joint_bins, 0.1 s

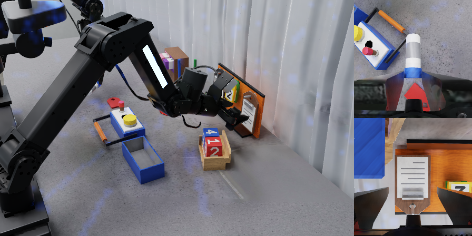R joints 14 139 78 41 17 6, 599 -154 94, 93 -7 -37, 7 100 0, 82. L joints 6 112 68 -56 29 -25, 301 199 107, -13 -50 -85, -59 73 -34, 26. Camera 23 -833 611, 41 74 -53, 87 -49 0

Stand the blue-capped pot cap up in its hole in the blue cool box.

128 128 128 128 128 128 255 127 125 130 124 128 131 50
